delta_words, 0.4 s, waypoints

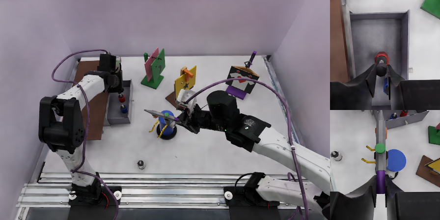R 31 602 347, -83 41 39, 34 -18 92, 13. L -243 731 598, -1 78 63, 100 -1 3, 18. Camera 827, -2 84 54, 100 3 0

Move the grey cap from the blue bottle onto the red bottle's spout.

R tipaway 0 close 13 L left 1 down 1 away 2 tipaway 1 ccw 1 tipleft 1 close 18
